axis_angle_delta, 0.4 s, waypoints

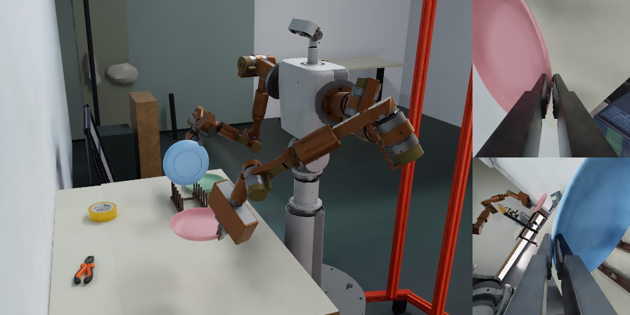R 345 -212 276, 30 92 -27, 55 -39 -73, 3. L 479 461 231, 15 -47 -87, -26 83 -49, 3. Camera 854 1612 906, -32 -88 -34, -94 35 0

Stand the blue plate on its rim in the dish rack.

right position: 0.2 -1.1 -5.3; rotation: 0.58 0.53 0.61 0.9; gripper: 0.0
left position: 0.2 -0.2 0.1; rotation: 0.42 0.88 -0.23 0.3; gripper: 0.0
